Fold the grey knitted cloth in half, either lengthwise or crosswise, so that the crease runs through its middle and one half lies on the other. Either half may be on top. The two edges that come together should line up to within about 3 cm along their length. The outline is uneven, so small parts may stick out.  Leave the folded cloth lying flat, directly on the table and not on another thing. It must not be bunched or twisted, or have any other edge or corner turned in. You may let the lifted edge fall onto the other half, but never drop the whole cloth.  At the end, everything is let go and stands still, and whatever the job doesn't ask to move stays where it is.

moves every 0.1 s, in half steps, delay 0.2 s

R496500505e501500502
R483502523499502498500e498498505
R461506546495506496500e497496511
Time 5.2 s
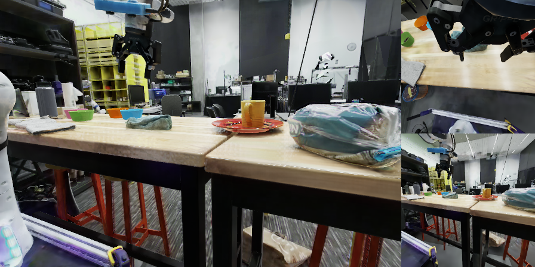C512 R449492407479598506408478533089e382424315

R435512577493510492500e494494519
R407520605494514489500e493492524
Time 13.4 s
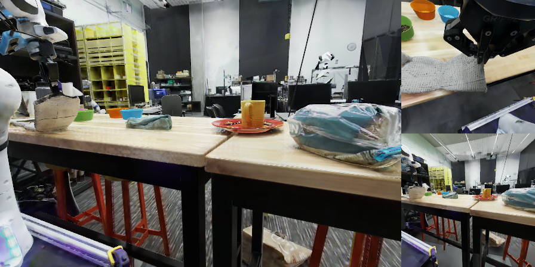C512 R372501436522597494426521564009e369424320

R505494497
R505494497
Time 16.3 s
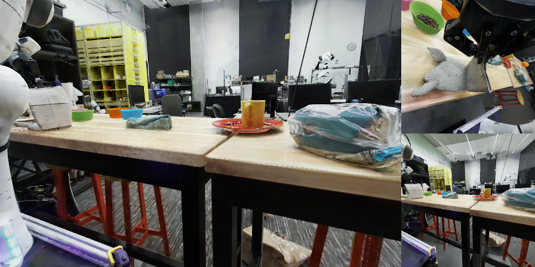C512 R339497462560575474439565545009e376437394

R420558537498500505491
R421568534500502509491
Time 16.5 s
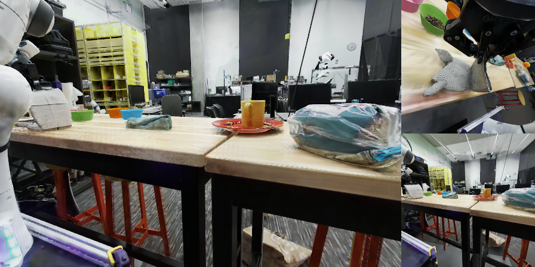C512 R335500465560576474438564545009e372441399

R420576532503502510491
R425578529504500511491
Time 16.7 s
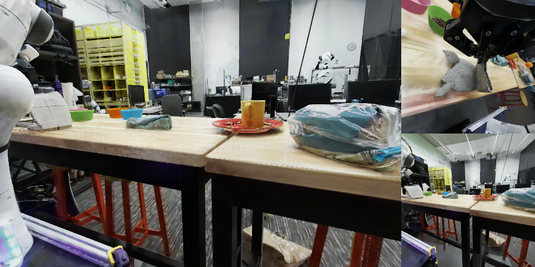C512 R331503468559577474437563544009e369445402

R428580530506500511491
R435572524506498511491
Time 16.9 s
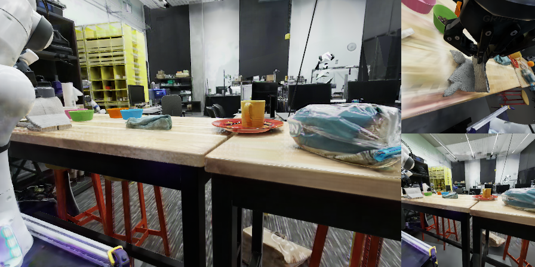C512 R327507470558577474436563545009e367449404

R444562519505498509491
R454548511504498507521
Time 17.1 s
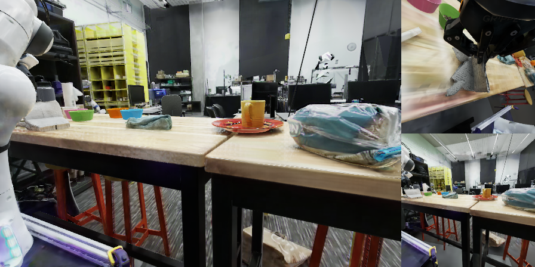C512 R325511472556579474435561545009e366451405

R460536506504500507521
R463530504505500504520
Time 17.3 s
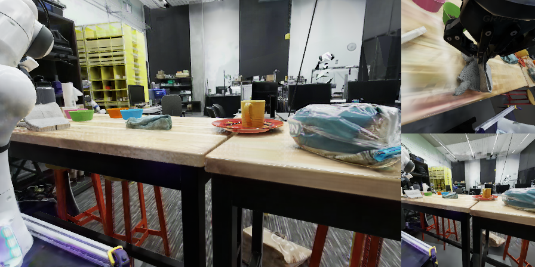C512 R323514473555579475434560545009e365453406

R465528503505498504512
R464526501
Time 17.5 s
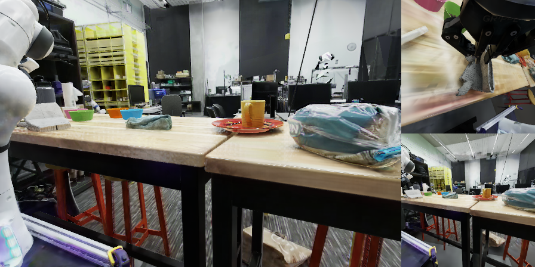C512 R323514474555580475434560546023e365453407

R464526501
R464526501
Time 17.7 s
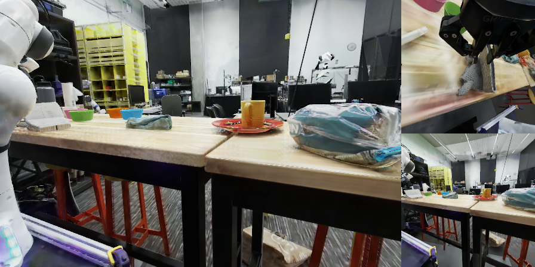C512 R323514474555580475434560546030e365453407

R466526500
R466526500
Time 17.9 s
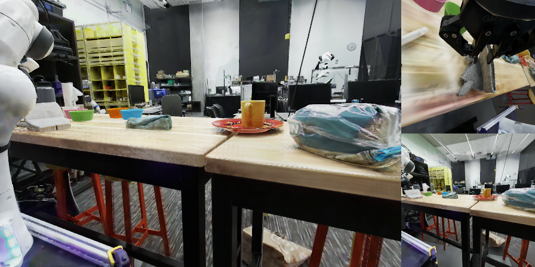C512 R323514474555580475434559546030e365453407

R466526500
R466526500
R466526500
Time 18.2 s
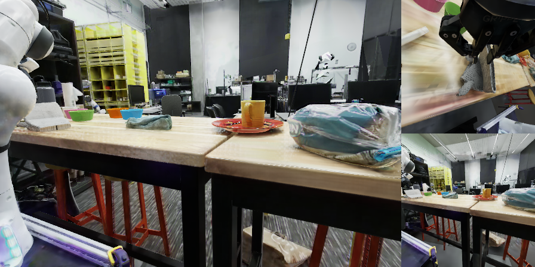C512 R323514474555580475434559546030e365453407

R465508503505498509500
R467486506508498514500
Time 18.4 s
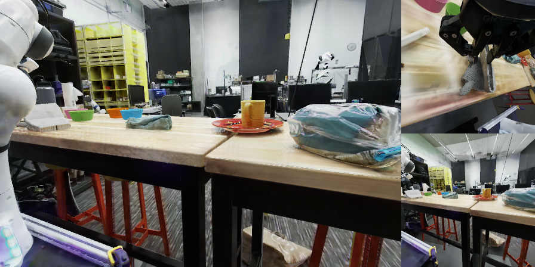C512 R321515474554581476433559546030e365453407

R481448506511498521500
R493416499515498528500
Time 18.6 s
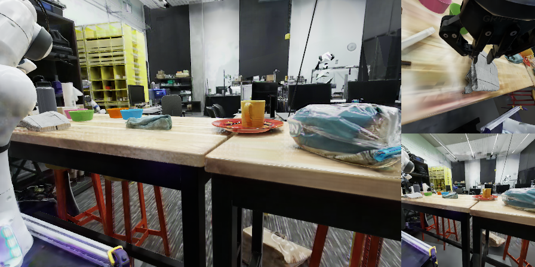C512 R319516475553582478432557546030e364454407

R510398485514498531500
R528394471514498529500
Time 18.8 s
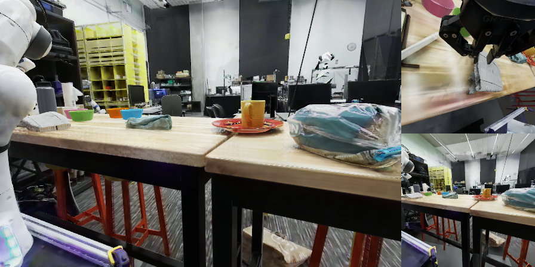C512 R316514477549585481429552548030e365452406

R540416465511496521500
R544440460508494514500
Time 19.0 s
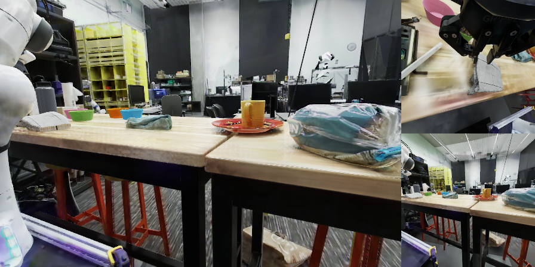C512 R315506477541590484425543551030e368447403

R535472463503494505500
R524494469
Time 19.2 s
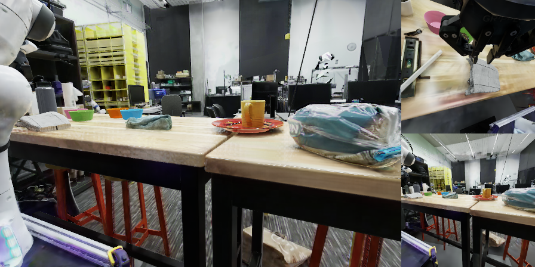C512 R317499477535593487423536552030e373441398

R513506474
R507510480
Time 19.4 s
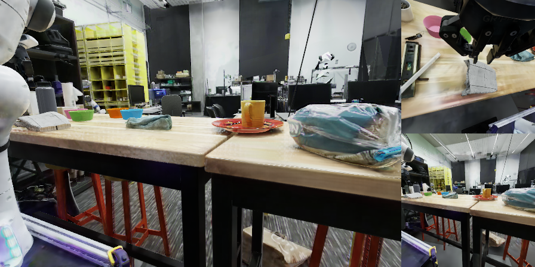C512 R320496475534593489422534553030e376437395

R507506483
R508500486
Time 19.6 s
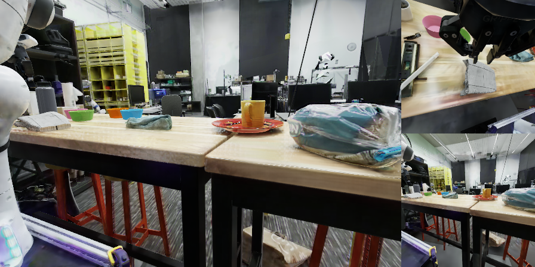C512 R320496474535593489422535552030e376437394

R507496487
R504496486
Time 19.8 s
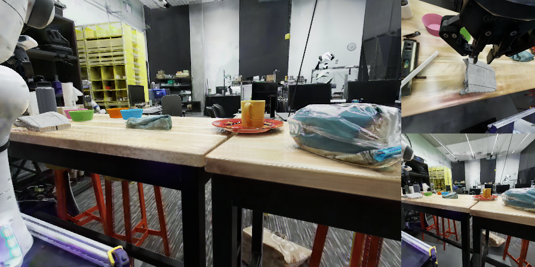C512 R320497474535593489422535552030e377436394

R503496489
R503496494
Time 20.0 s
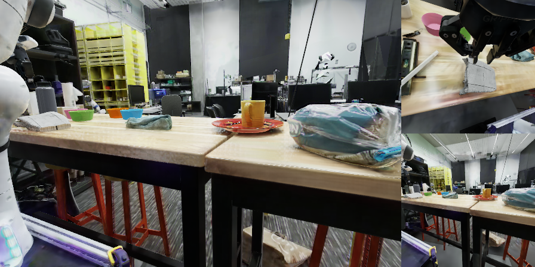C512 R320497473534593489422535551030e377436393

R503498496
hold
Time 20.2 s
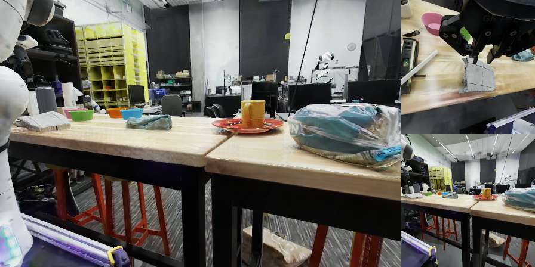C512 R321497473534593489421535551030e377435393

hold
hold
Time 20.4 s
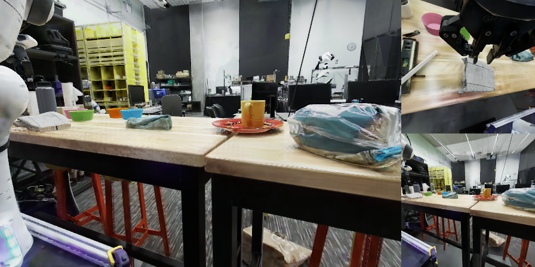C512 R321497473534593489421535551030e377435392

hold
hold
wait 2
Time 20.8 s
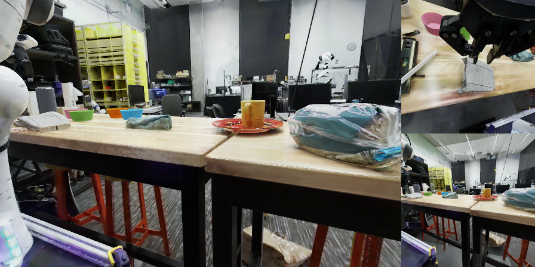C512 R321497472534593489421535551030e378435392

hold
hold
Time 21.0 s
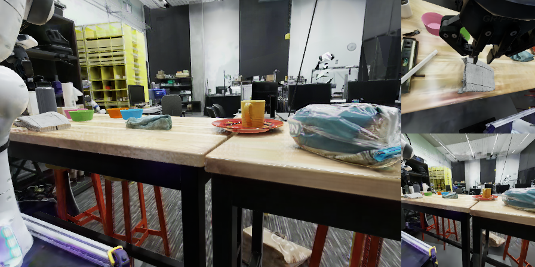C512 R321497472534593489421535551030e378435392

hold
hold
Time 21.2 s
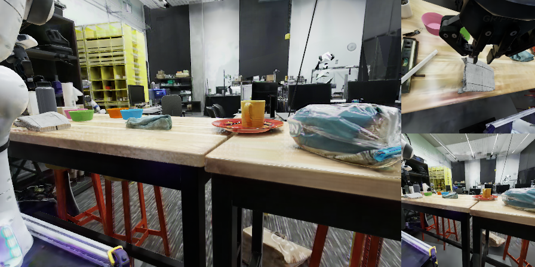C512 R321496472534593489421535551030e378435392

hold
hold
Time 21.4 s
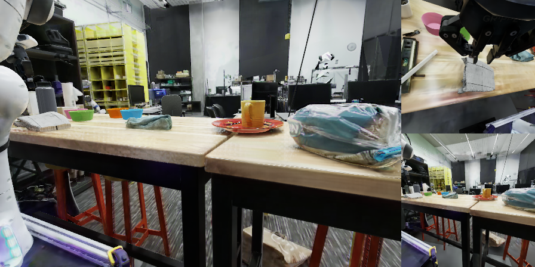C512 R321497472534593489421535551030e378435392

done
